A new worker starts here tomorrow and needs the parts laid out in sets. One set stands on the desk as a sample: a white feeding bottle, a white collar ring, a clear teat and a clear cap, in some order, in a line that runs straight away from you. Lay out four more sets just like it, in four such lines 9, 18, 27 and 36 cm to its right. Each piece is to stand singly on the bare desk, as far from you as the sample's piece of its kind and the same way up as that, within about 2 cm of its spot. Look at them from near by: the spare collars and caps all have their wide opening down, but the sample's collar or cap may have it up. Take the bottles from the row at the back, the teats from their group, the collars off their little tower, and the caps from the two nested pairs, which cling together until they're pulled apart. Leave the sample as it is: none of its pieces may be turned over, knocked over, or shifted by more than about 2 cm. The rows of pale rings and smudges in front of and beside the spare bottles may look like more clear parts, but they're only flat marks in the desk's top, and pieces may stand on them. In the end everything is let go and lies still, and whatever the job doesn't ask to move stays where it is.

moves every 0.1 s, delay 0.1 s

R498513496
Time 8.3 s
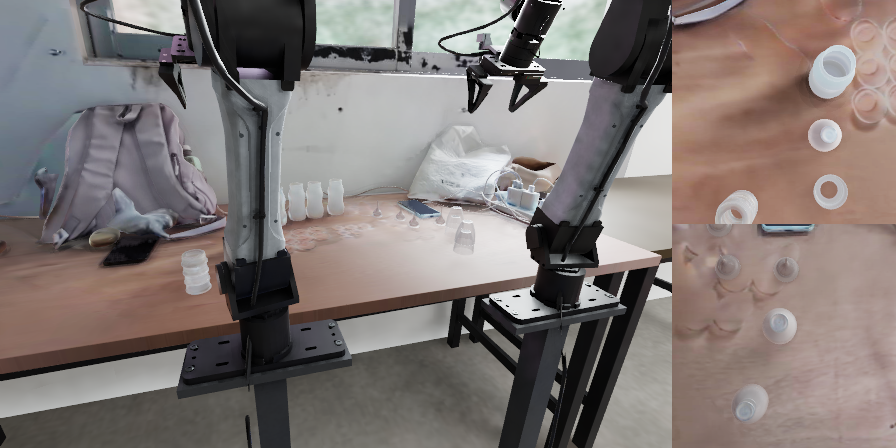C520 R581505437488588545597500526098 L448502405485586550596501527098

R496526492
R493545483498500500464
R491554477499500500464
R490561473498500499483
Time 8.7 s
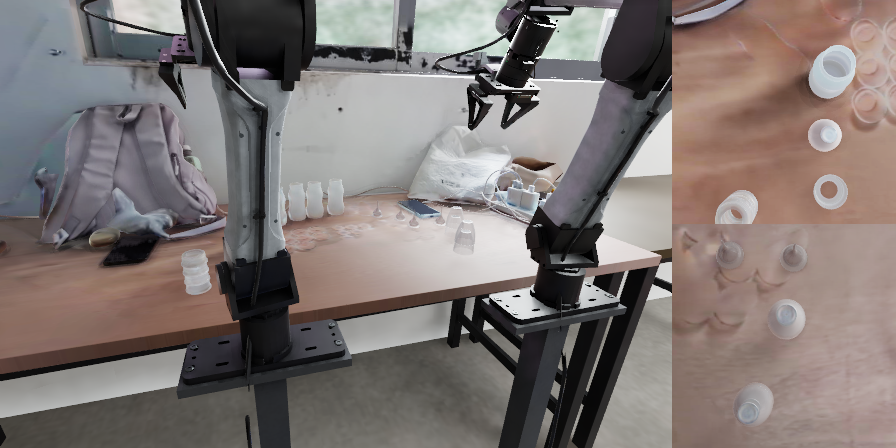C520 R580516435487589544596501527071 L448502405485586550596501527098

R491564473
R491566474498502499500
R492567474498503499500
R494554478498503499500
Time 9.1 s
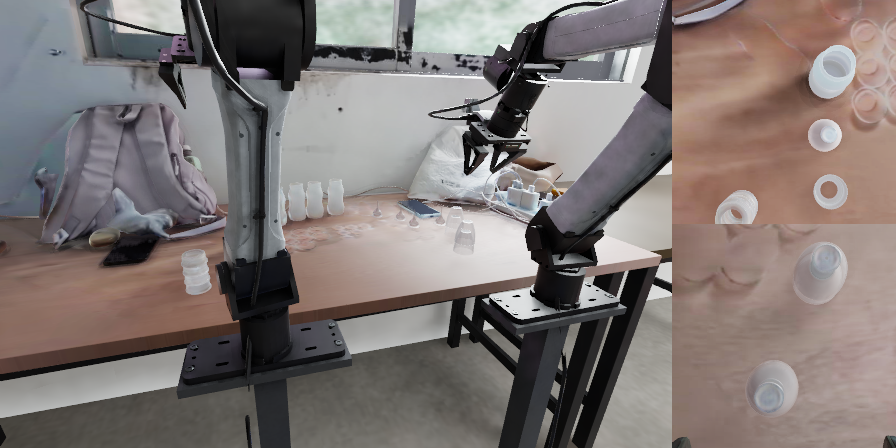C520 R575539427486589543596501529063 L448502405485586550596501527098

R497542483498503499500
R500522492
R501510496
R501502499
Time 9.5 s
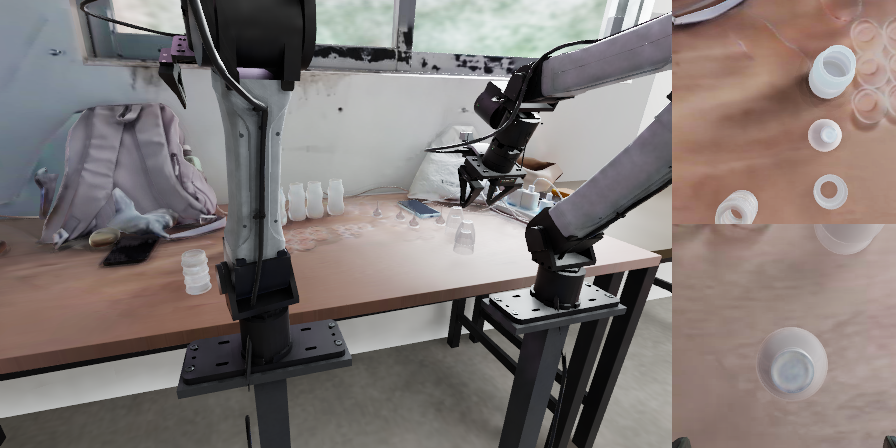C520 R574552422487591540596502527063 L448502405485586550596501527098

hold
hold
hold
hold
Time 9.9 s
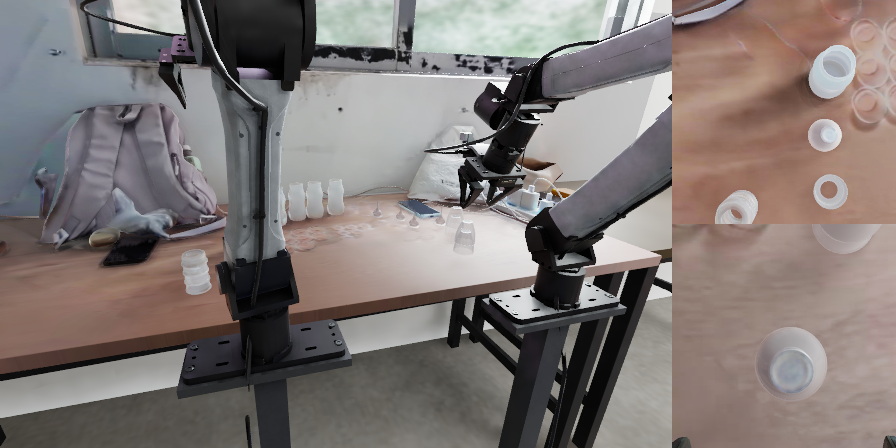C520 R574552422488591540596501527063 L448502405485586550596501527098

hold
hold
hold
hold
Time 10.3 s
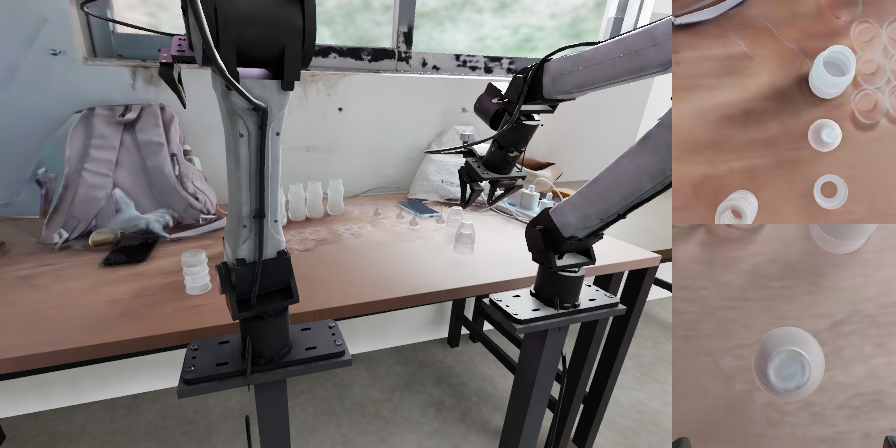C520 R574552422488590541596501526063 L448502405485586550596501527098

R499512504
R499524507
R499542508
R499554509497501499500
R501551506496501498500
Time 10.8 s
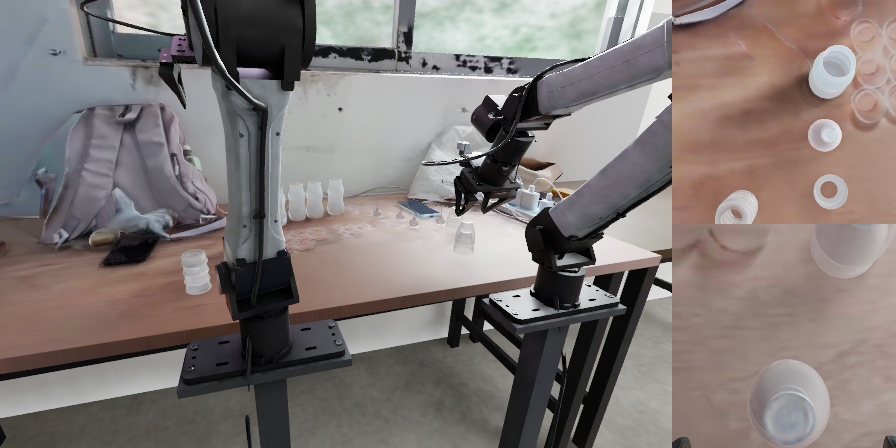C520 R573560426487588546596501526063 L448502405485586550596501527098

R502541501495501498500
R502521500
R502510499
R501504499
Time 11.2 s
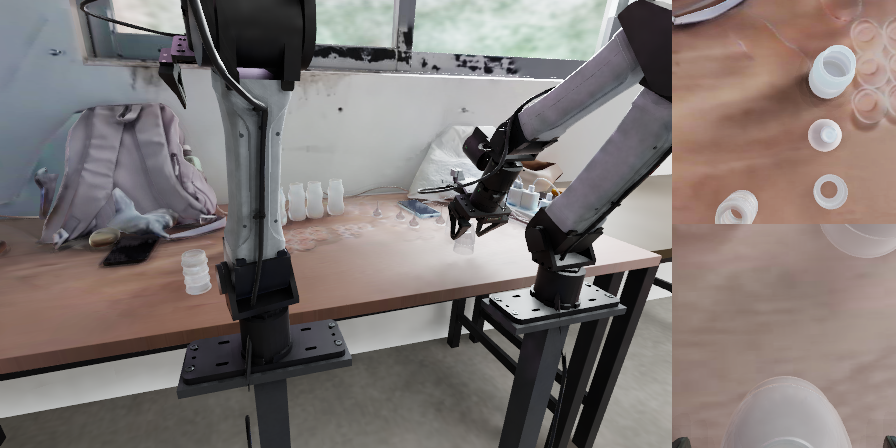C520 R573572427489590543597500526063 L448502405485586550596501527098

R501503500
R501503500
R501503499
R501502500
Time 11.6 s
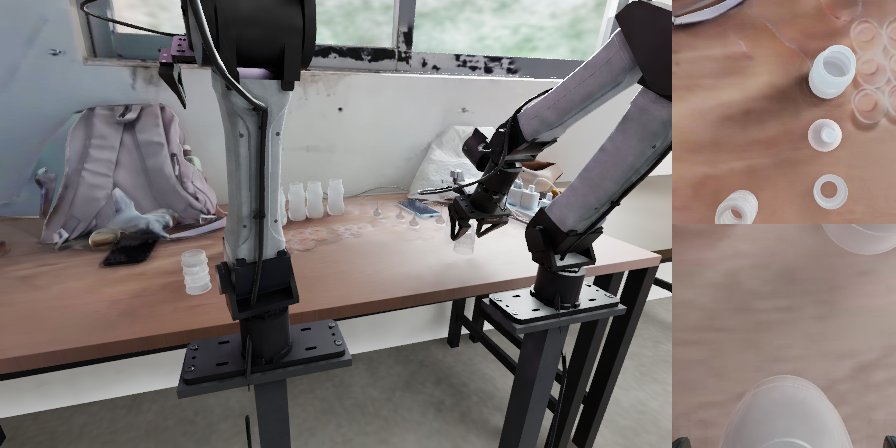C520 R573573427489590542597500526063 L448502405485586550596501527098

hold
hold
hold
hold
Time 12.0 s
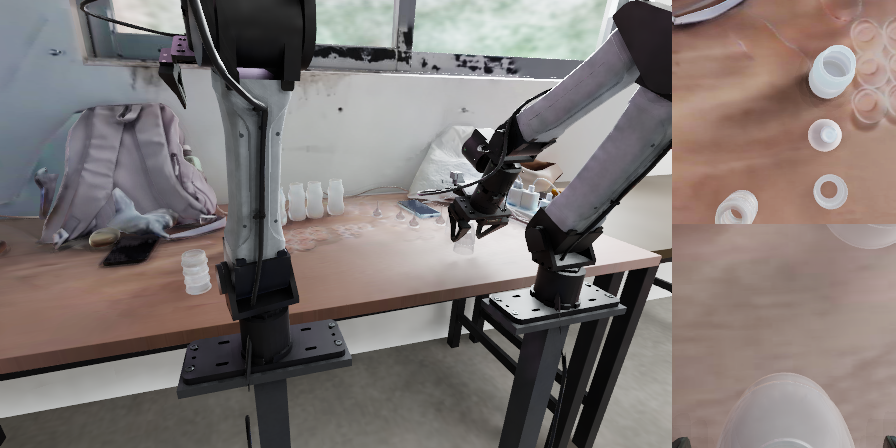C520 R573573427489590541597500526063 L448502405485586550596501527098

R500499500501500500472 L513505507504503491500
R500499500501500500472 L526511515507505482500
R500500500501500500487 L542514523512508471500
R500500500500500500492 L553514527516510464500
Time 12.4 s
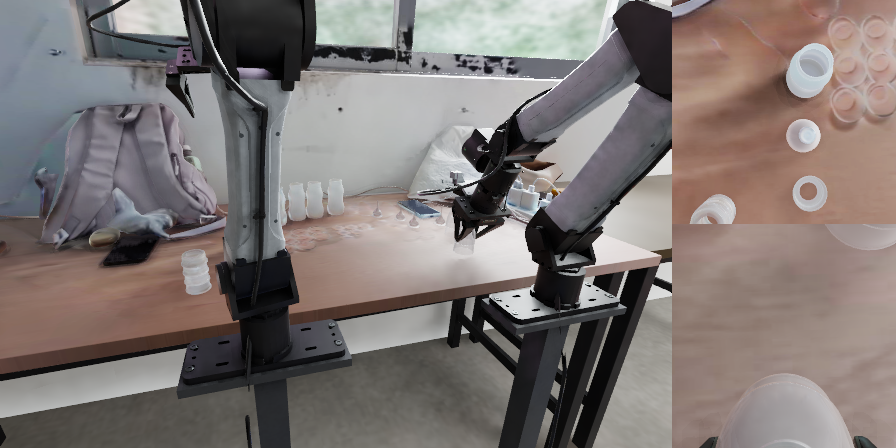C520 R573573427489590542597500526043 L451506407495586552597491524098

R500492500505500501492 L560512528518511459464
R500485500509500502492 L564510528518512456464
R500470500508500502490 L567508526517513454484
R500460499504500501490 L569507524516513453500
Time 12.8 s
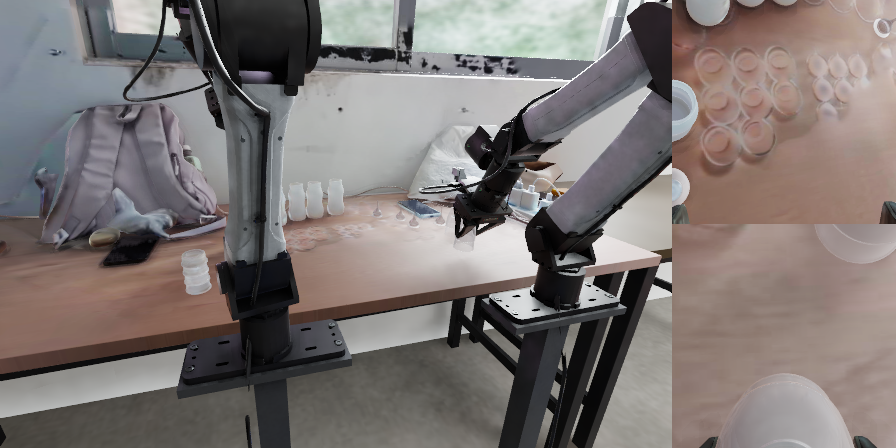C520 R573570427488588546597500526043 L465514418529570565588454510062

R490445506495505508490 L569506520515514452500
R478430518491509516490 L568507516512515451500
R466439523484514524490 L566510512507516450500
R459457521478517530490 L564515509501517450500
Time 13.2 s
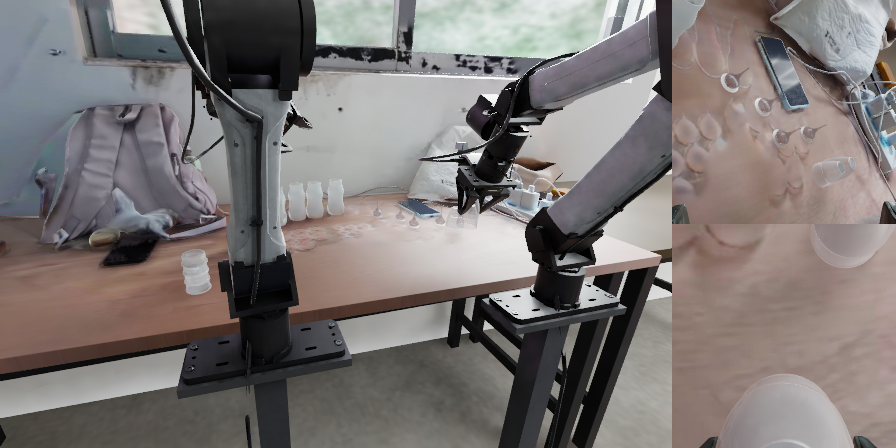C520 R571555427486591538598507520043 L484518431560529574564427477062

R456468518474520533490 L555523506491516453500
R454470517472521535490 L544532506482515457500
R453468517471522536490 L524525505479509470500
R452467517470522536490 L510517503479505481500
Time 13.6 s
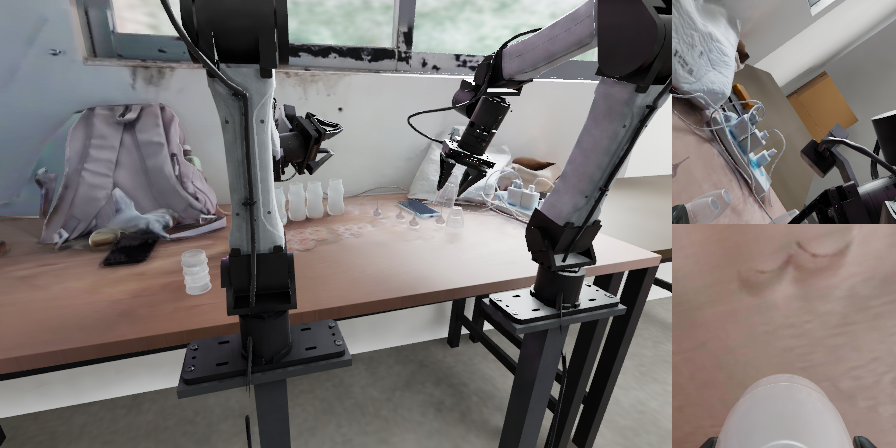C520 R560547433466593515594535494043 L501522435578492562526414457062

R452466516470522536490 L502503501488501490500
R452464516469522536490 L501498501496500495500
R453463516468522536490 L501499501498500497500
R453462516467521537490
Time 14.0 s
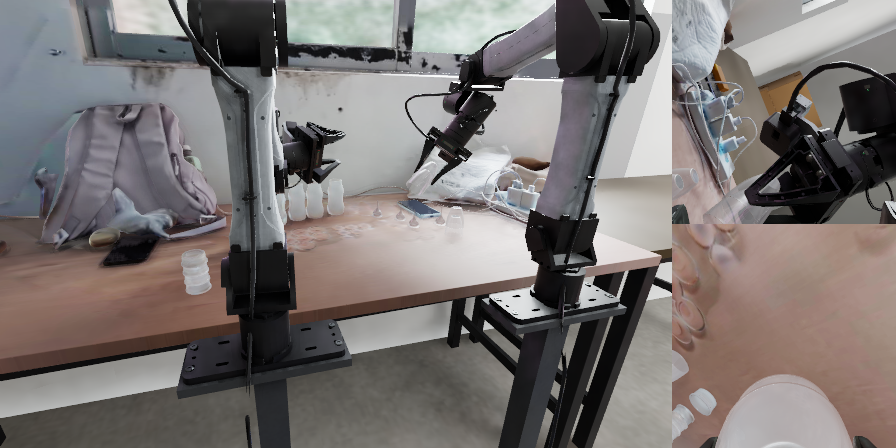C520 R548540438441581499574554460043 L502524435579491561515406468062

R455461515466521537490
R455459516466521537490
R458459515467520535490
R462462508464517533490
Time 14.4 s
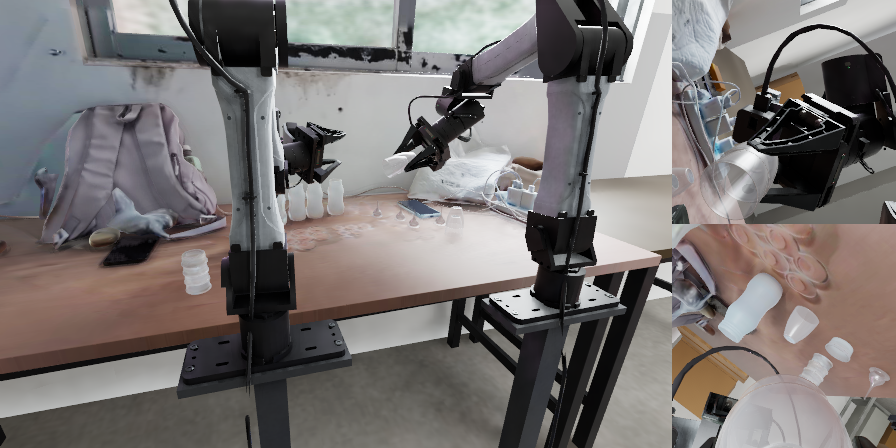C520 R535532446417556497542560432043 L503524435578491561513406469062

R474476494467509523490
R486483486473503514490
R493485488485500508490
R495487491493498506490
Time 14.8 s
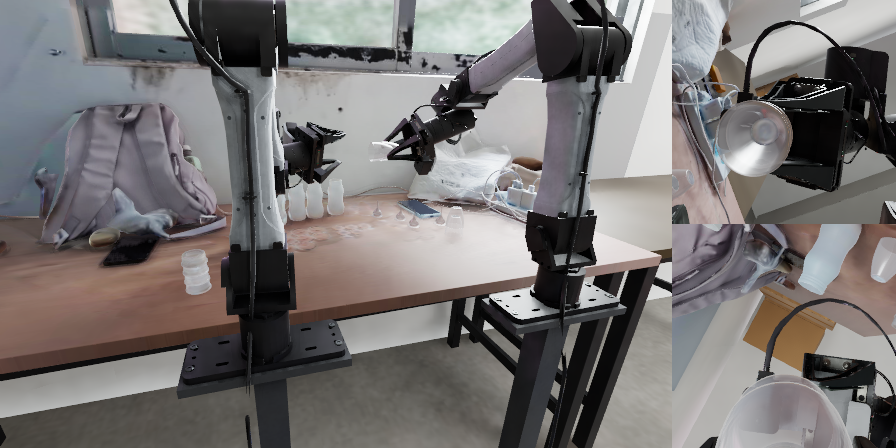C520 R529528448407537498521546414043 L502524436578491562513406469062

R495489492497498505490
R496489492499497505490
R497491493500498504490
R498493495501498503490
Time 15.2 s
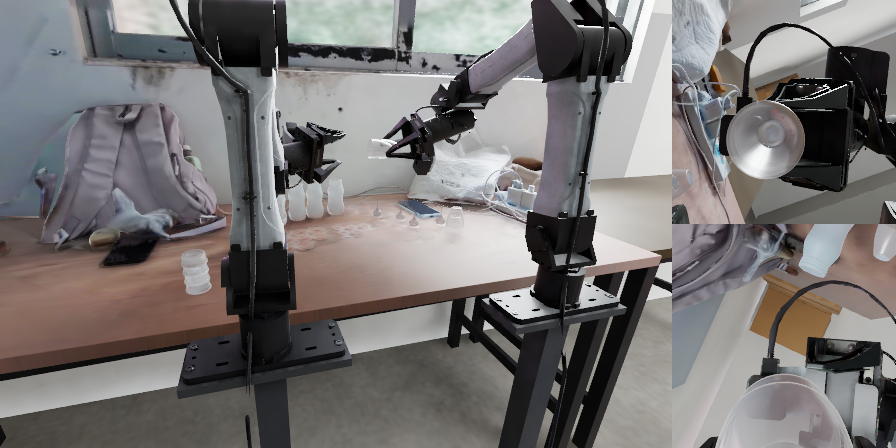C520 R528526447406534496520543412043 L502524436578491562513406469062

R499496497
hold
hold
hold
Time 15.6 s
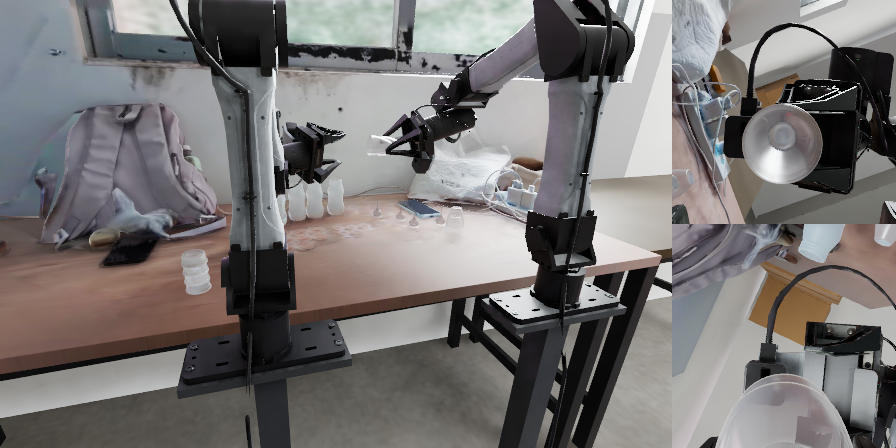C520 R527525446405532494520543412043 L502524436578491562513406469062

hold
L511500506
L522500511
L536498521
L542493530502498501500
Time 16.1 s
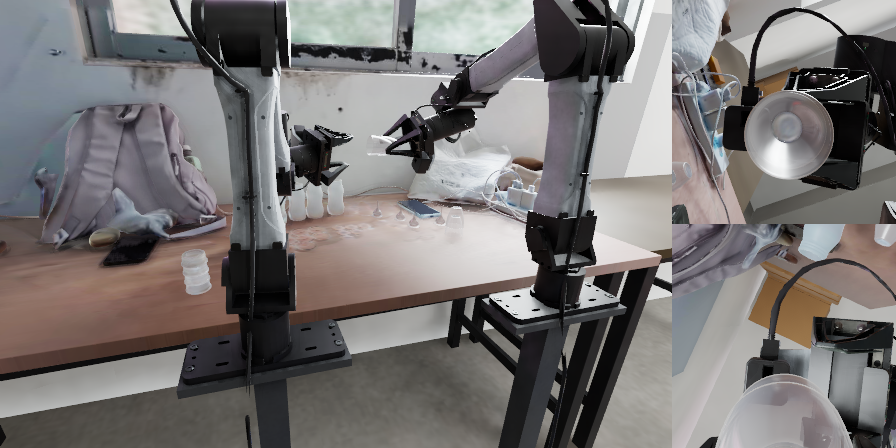C520 R527525446405532494520543412043 L508526436580492560513405471062

L535488531504497501500
L525487527505495500500
L510488520504495500500
L502490514503496500500
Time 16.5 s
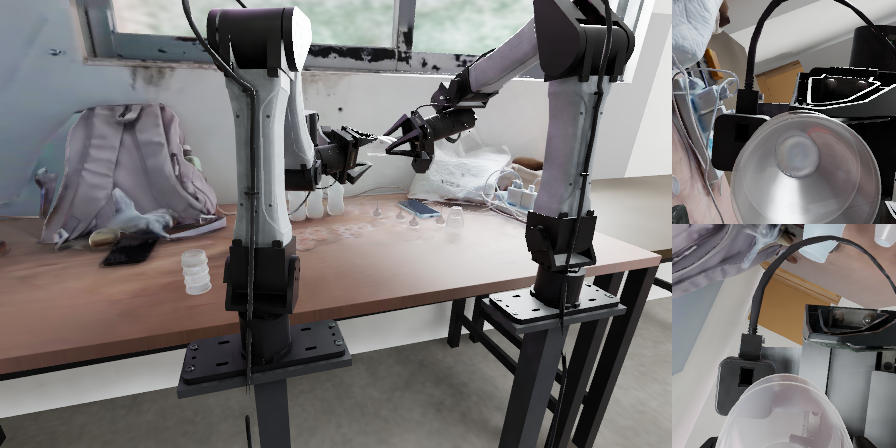C520 R527525446405532494520544412043 L521527442580493559513405471062

L498489510503497500500
L498489508503498499500
L499490508503499499500
L499490507
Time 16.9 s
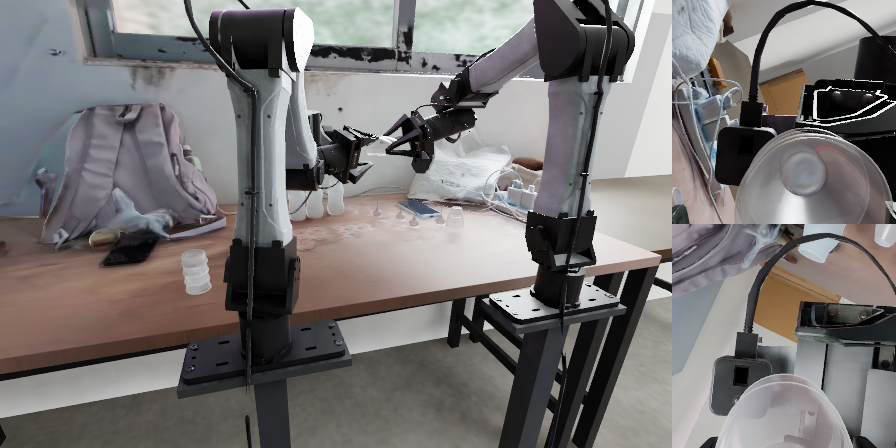C520 R527525446405532494520544412043 L521527444579493561514405471062

L499491505
L499494502
L499496501
L499498501
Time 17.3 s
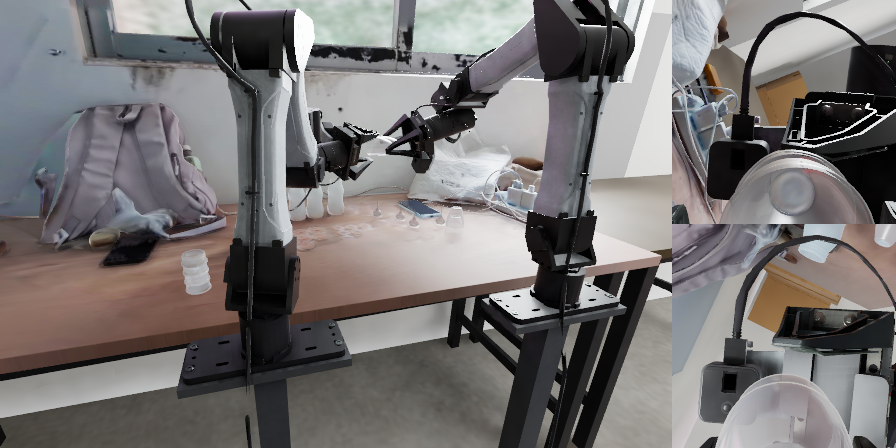C520 R527525446405532494520544412043 L521525445579491561514406469062

L499498501
hold
hold
hold
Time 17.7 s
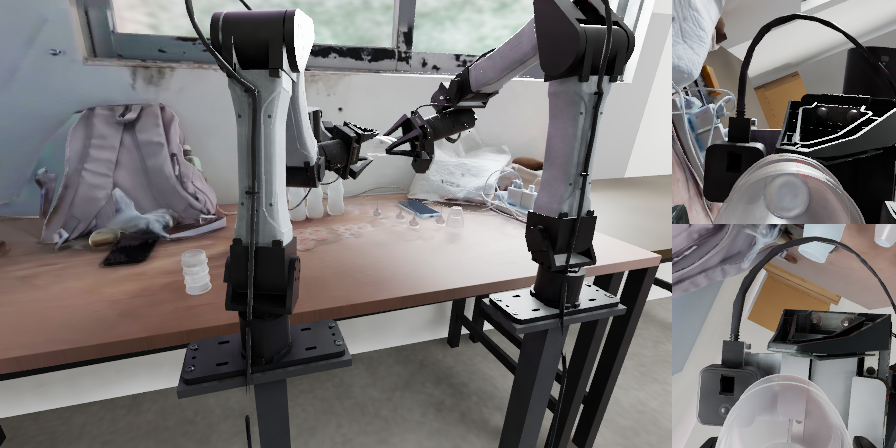C520 R527525446405532494520544412043 L521524446579491561514406468062

L501500500499500500472
L501500500500500500472
L500500500500500500487
L499501500500499500492
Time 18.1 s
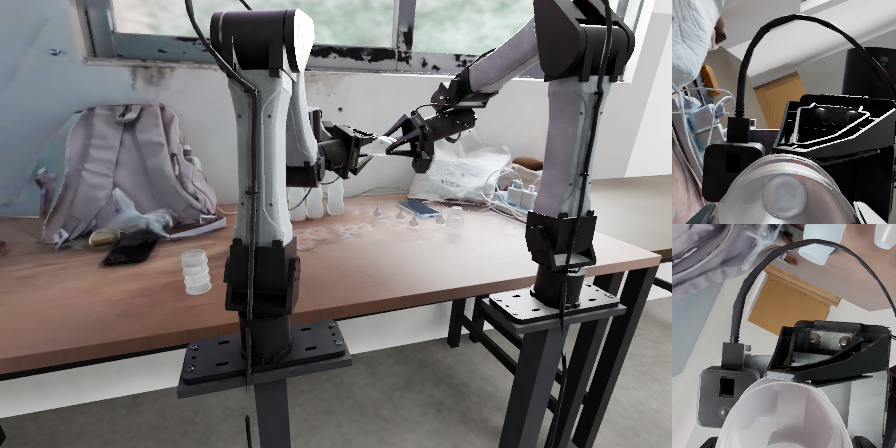C520 R527525446406532495520544412043 L521524446579491561513406468043

R502500501 L497500499500500500492
R504500501 L495500499500500500492
R508500503 L492500497
R512500504 L487499496
R522505508505497498490 L462500487
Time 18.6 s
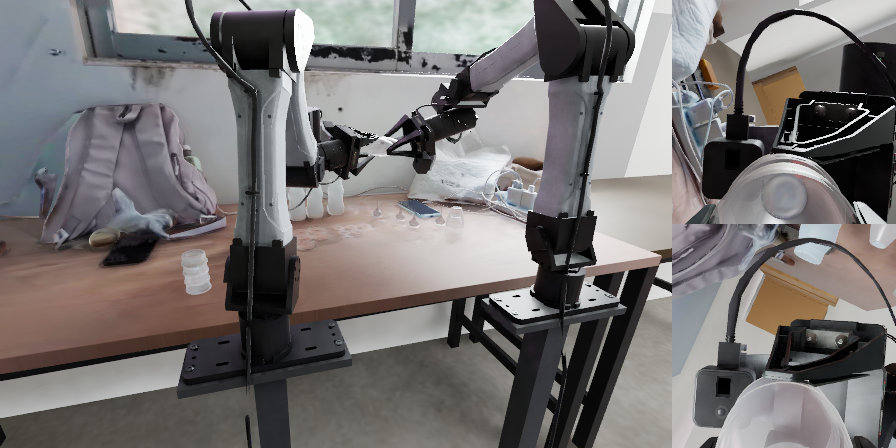C520 R528525445406533494521543412043 L522524445580491559513406468043

R530510511510494496490 L438500476500497501490
R524521513523486491490 L450501477
R516530512535480486490 L482499478499503501490
R510536508541476482490 L504501483499506500490
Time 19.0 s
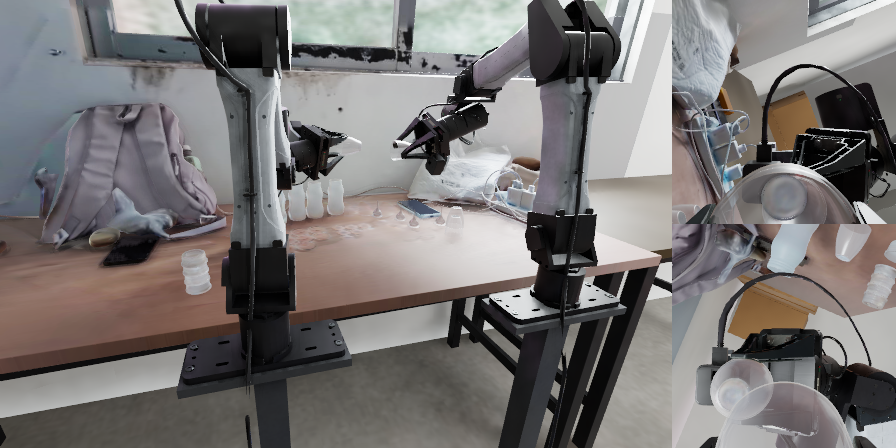C520 R536528445409540489530543415043 L504523443575491565515406469043

R509540505540475479490 L505503486499505500490
R508543503537474477490 L504503488499503500490
R508544501535474475490 L504504489499503500490
R509545501535474475490 L503501492
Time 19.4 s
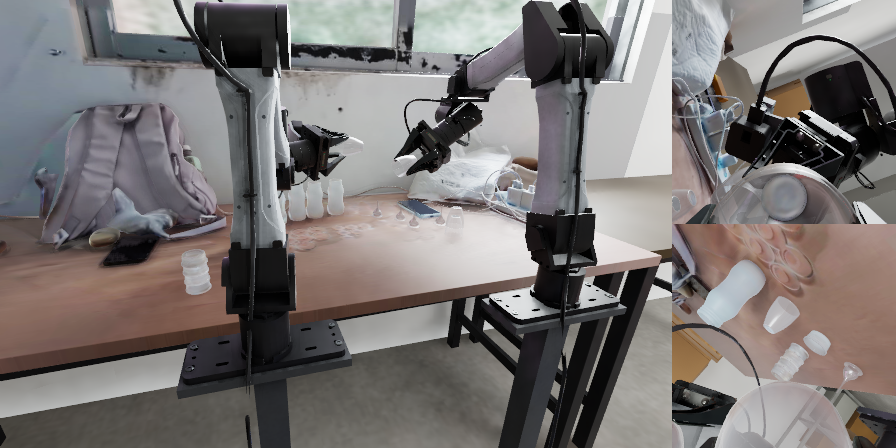C520 R538538445422561488557563447043 L505524441577491563514406469043

R511545497533475474490 L502499495
R513541496533476474490 L501499497
R514537497533476474490
R514538497533476473490
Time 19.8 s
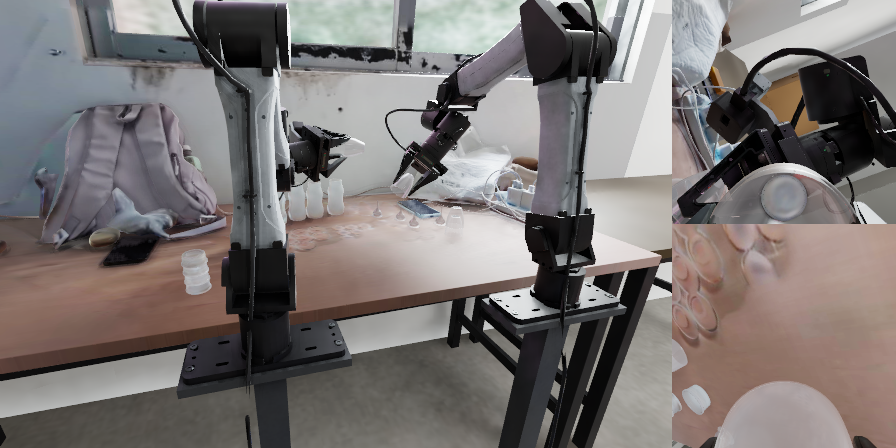C520 R538550444441580496580558488043 L506524439579491561514406469043

R515539497532477473490
R516541497532478473490
R516541498532478472490
R517544498530479472490
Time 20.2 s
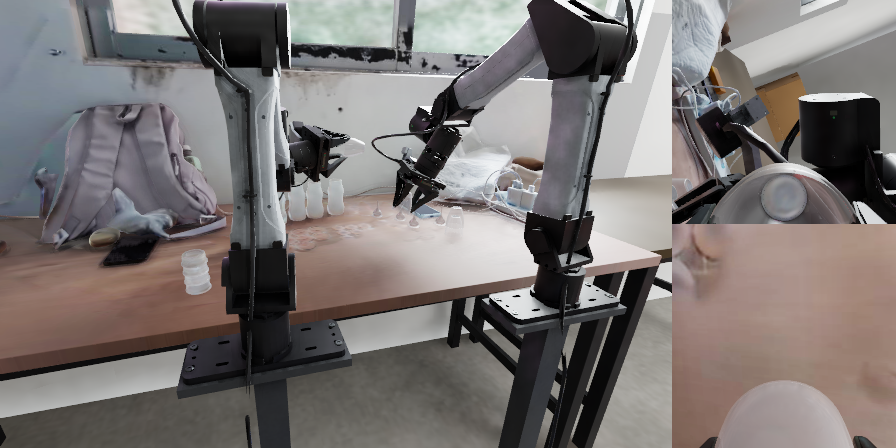C520 R539562442459590516589536528043 L506524439579491561514406468043

R517547498529481473490
R518541500520487479490
R517533499511493484490
R512519503505498490490
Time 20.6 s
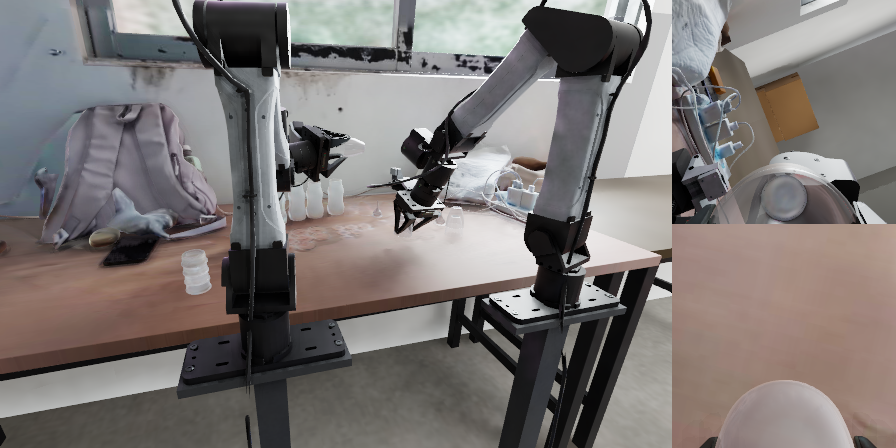C520 R541575441471589535586507551043 L506524439579491561514406468043

R508514501501499493490
R506512499499500495490
R505511499499500496490
R505511499499501496490
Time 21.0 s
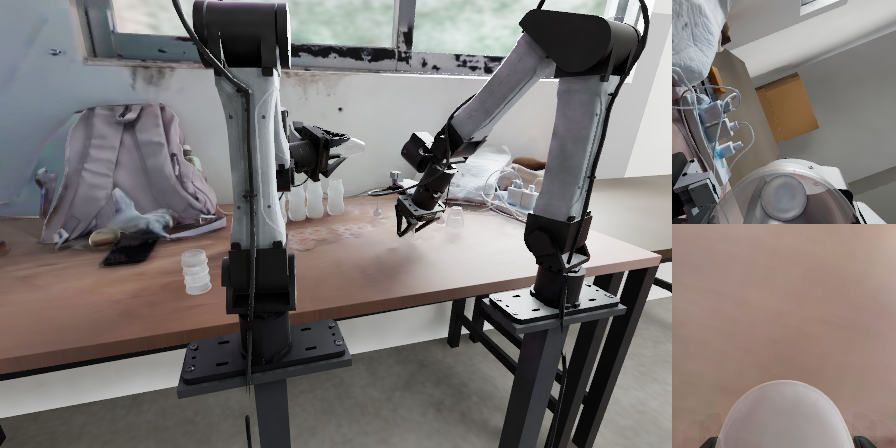C520 R542576442475589538585502553043 L506524439579491561514406468043

R504511499499501496490
R503509498499501497490
R502505499
R501502500
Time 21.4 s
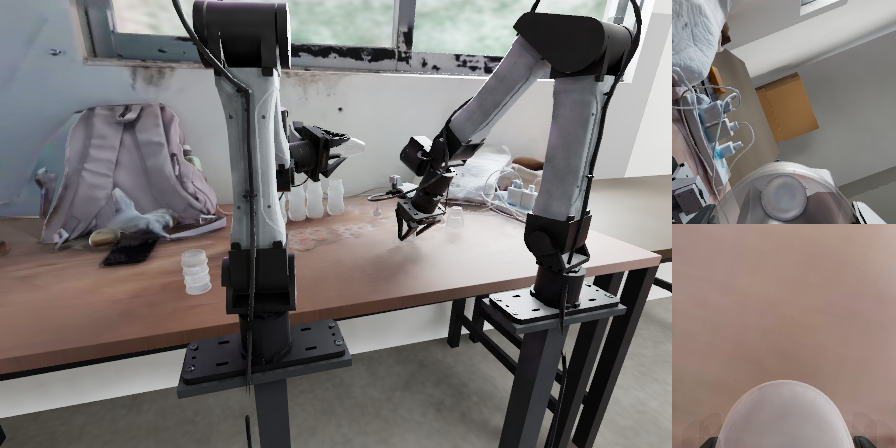C520 R543578441478590537585499553043 L506524439579491561514406468043

hold
hold
R500500500500500501526
R500500500500500501526
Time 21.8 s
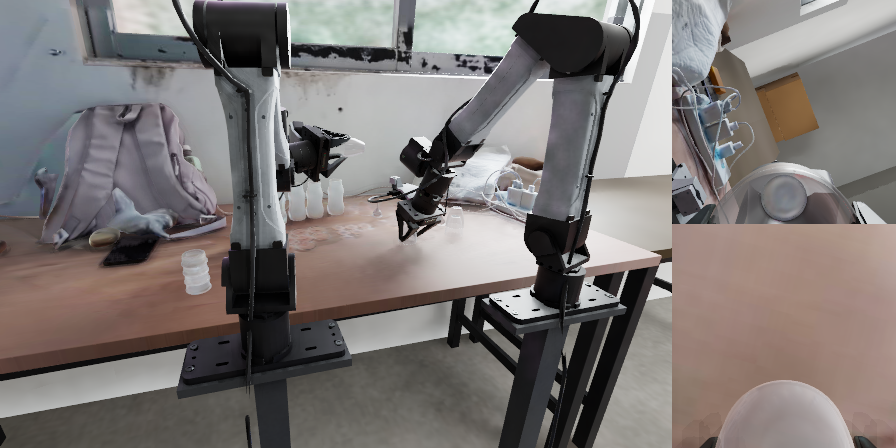C520 R543579442478590537585499553047 L506524439579491561514406468043

R500493499502500502516
R499485500504500503500
R499469501499503506500
R498454503495507510500
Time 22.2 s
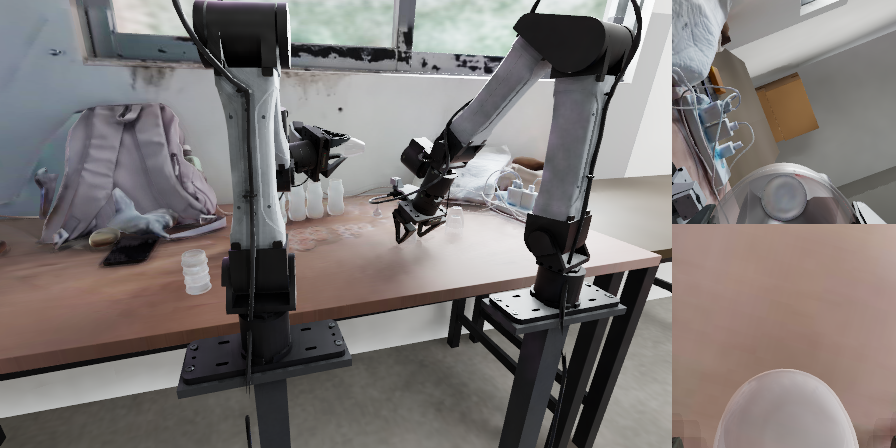C520 R544579440479591536585499553068 L506524439579491561514406468043

R494443511487513517500
R490437518482520524500
R489440517478523529500
R488447513475524530500
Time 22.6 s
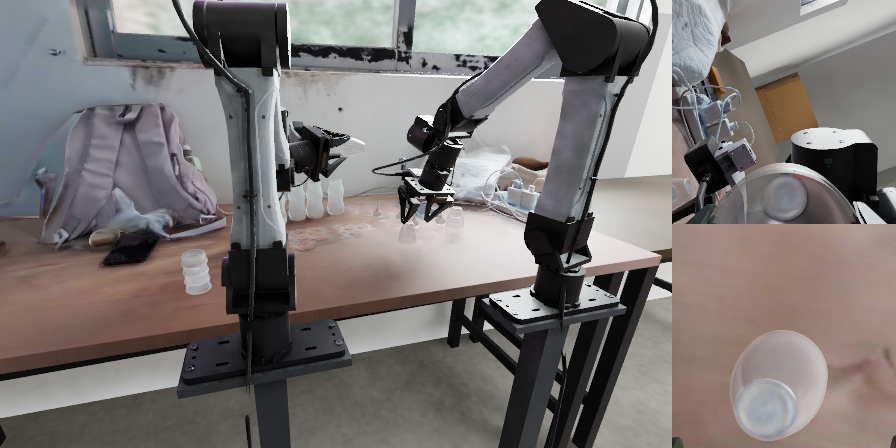C520 R546565440475594523591515539068 L506524439579491561514406468043

R488454509471524530494
R488455509470525530494
R487454510471525531500
R488453510471525531500
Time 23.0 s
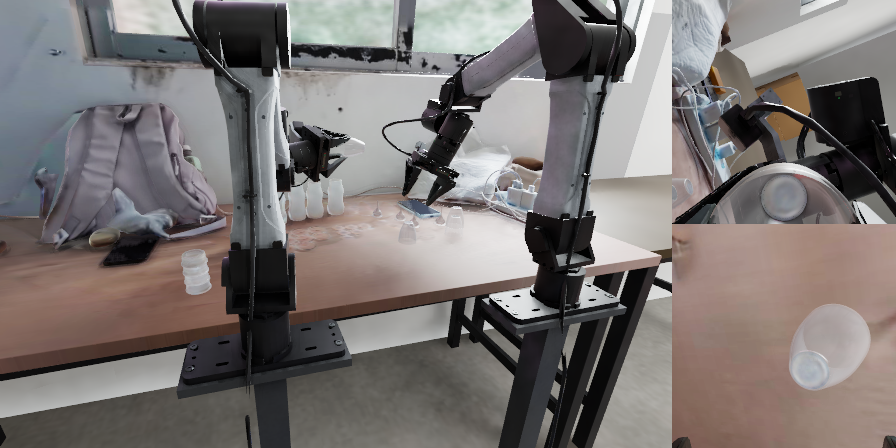C520 R547554442456590502590543504062 L506524439579491561514406468043

R489452510471525530500
R490451511470525530500
R490450511470526530500 L511500504
R491449512470526530500 L521500508
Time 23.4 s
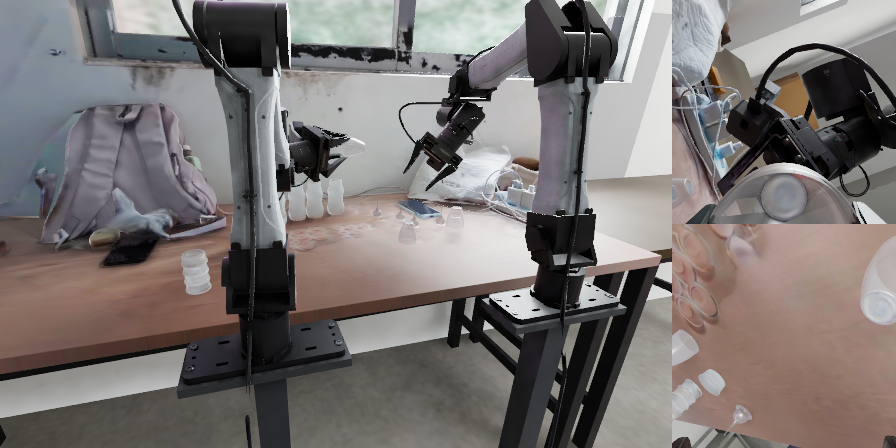C520 R546543444435575489573558464062 L506524439579491561514406468043

R492448512470526530500 L536500516
R494447513470526530500 L544499524
R495448513470525528500 L537497527501496500490
R496450512471524527500 L527498526501494500490
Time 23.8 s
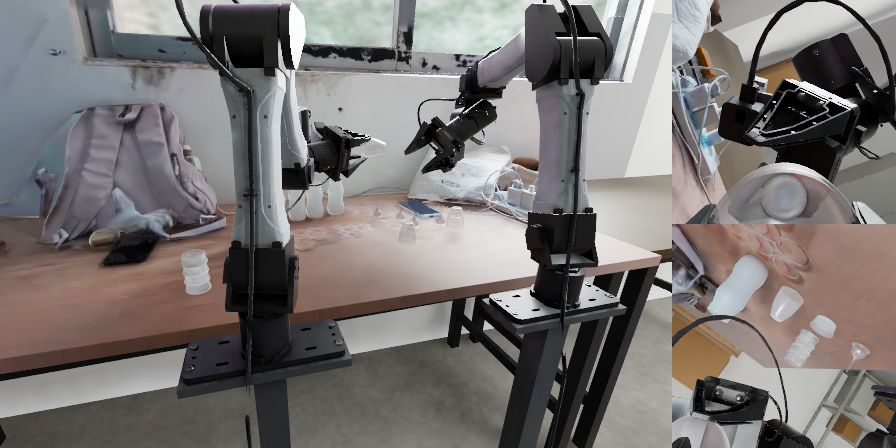C520 R545532445416553487545555429062 L519524440582491557512406469043

R497461510480517521500 L511499521501493501490
R499471506487511515500 L504500517501494501490
R500478503494506510500 L499500514502496501490
R501483503498504507500 L500499512502497501490
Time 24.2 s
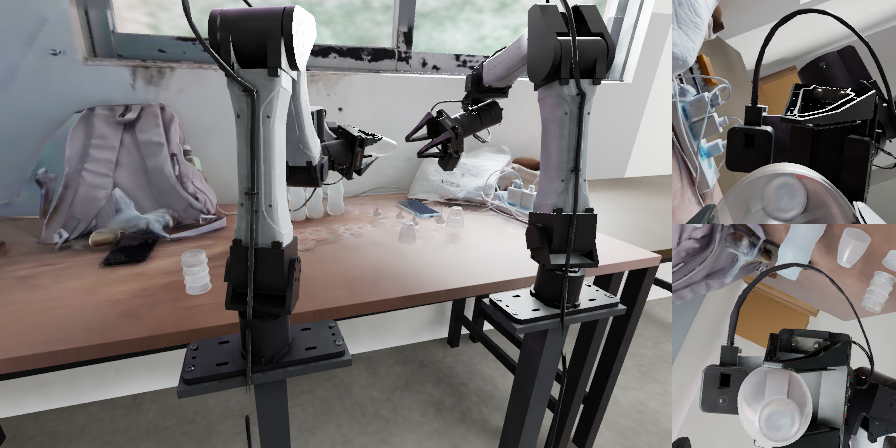C520 R544525447408537491525543413062 L524524443580492560513405470043

R502485502500503505500 L501499511
R502486502501503505500 L501498510
R502487502501502504500 L501500507
R501489501502501503500 L501502504
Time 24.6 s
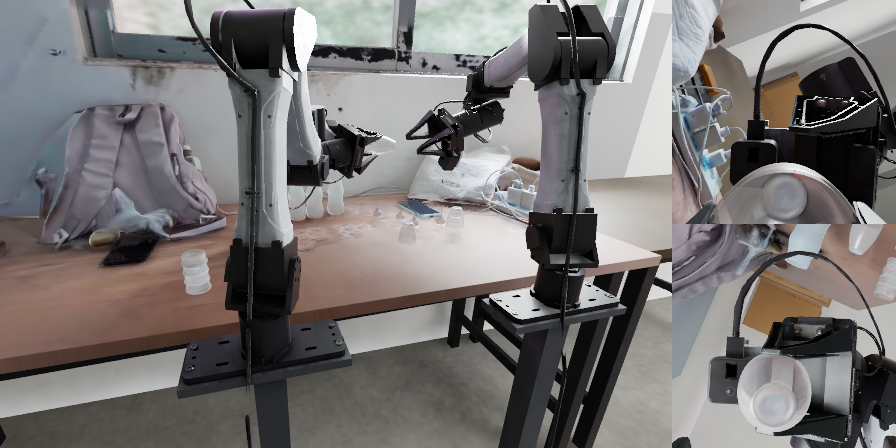C520 R544524448406534493522541412062 L524524445579491561514406469043

R500492500503501501500 L500501502
R500493500
R500496499
hold
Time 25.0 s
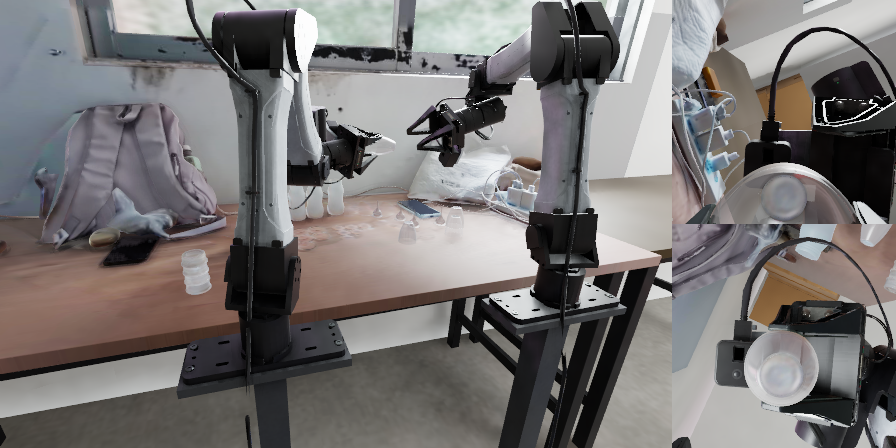C520 R544521448405532495520544412062 L524524446578491562514406469043

R500502501
R500502501
R500502501
R500502501
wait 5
R488503499
R476505497
R458507488495499500500
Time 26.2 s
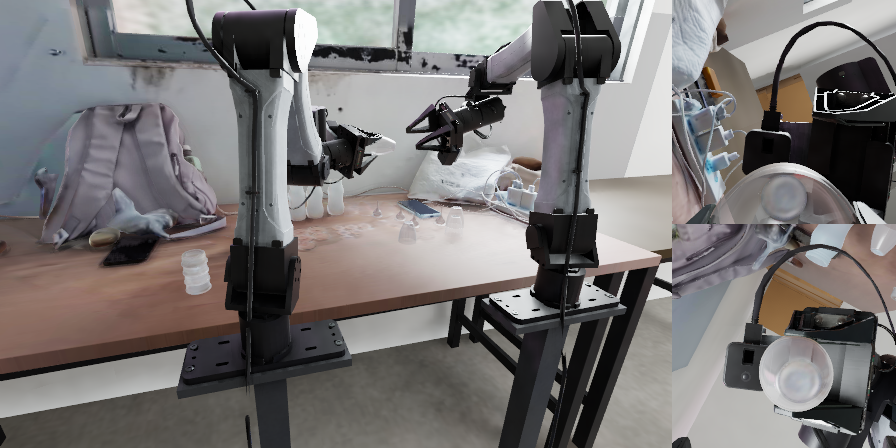C520 R543521451405532497519549415062 L524524446578491562514406469043

R446507481490499500500
R453508481485501499500
R465510483482503497500
R482510489484504497500
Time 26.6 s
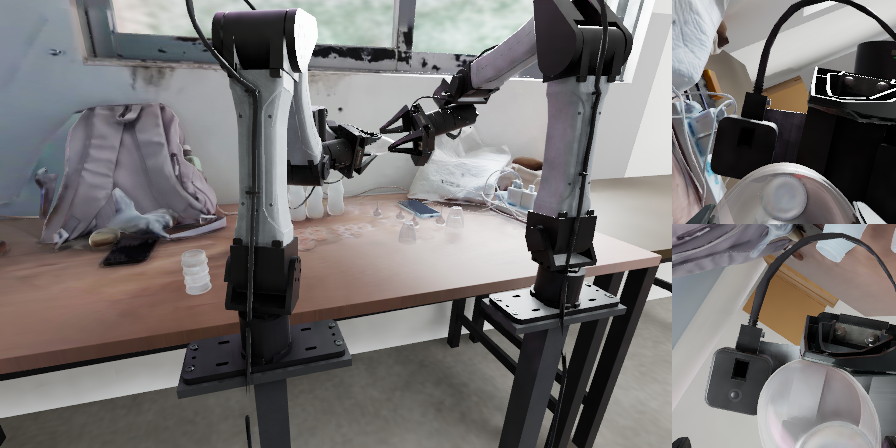C520 R527522448405530495521554419062 L523524447578491562514406469043

R492508491488503497500
R498506493492502497500
R499504493496501498500
R499504493
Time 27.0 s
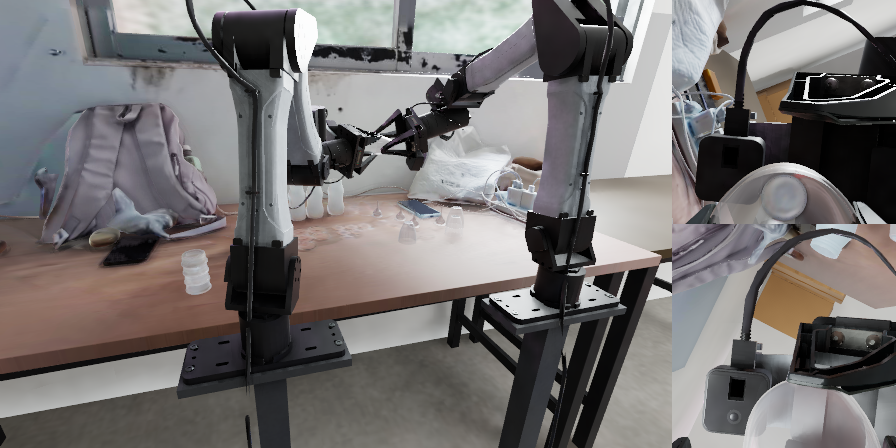C520 R524523448405531495519545413062 L523524446578491562514406469043

R498504493
R498503494
R499502496
hold
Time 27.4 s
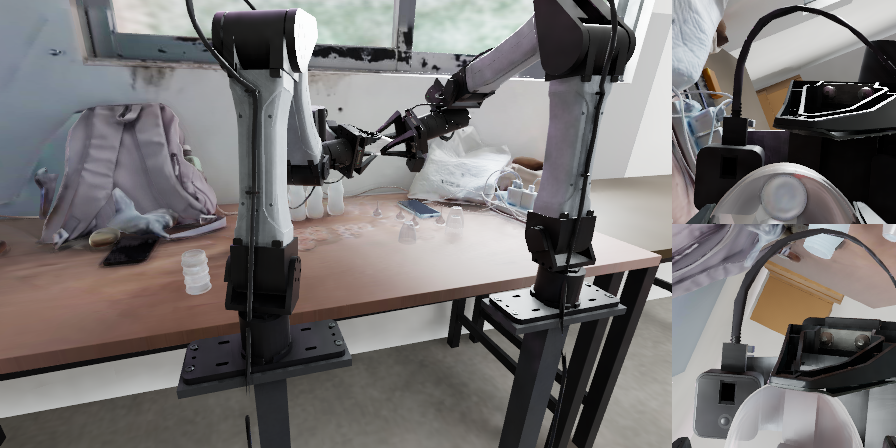C520 R524524446405532495519543412062 L524524446578491562514406469043

hold
hold
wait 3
R500500500500500500472
R500500500500500500472
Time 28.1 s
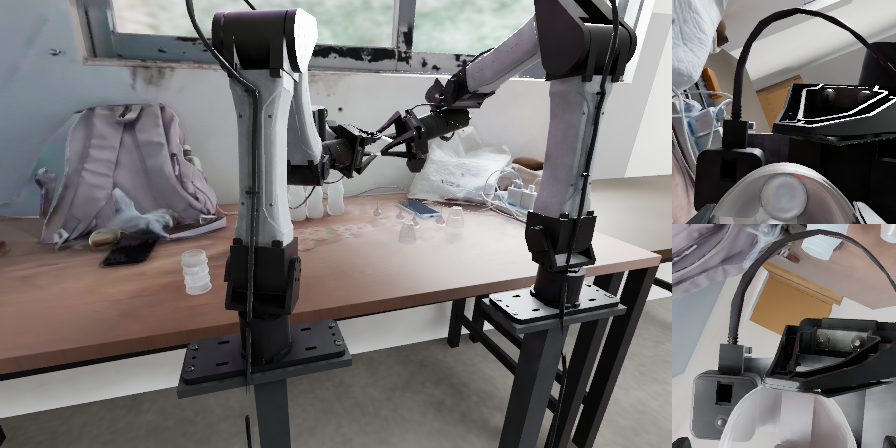C520 R524524446405532495520543412055 L524524446578491562514406469043

R500500500500500500487
R500500501500500500492
R500500501500500500492 L501501499500500500520
R500500501500500500492 L501501499500500500520
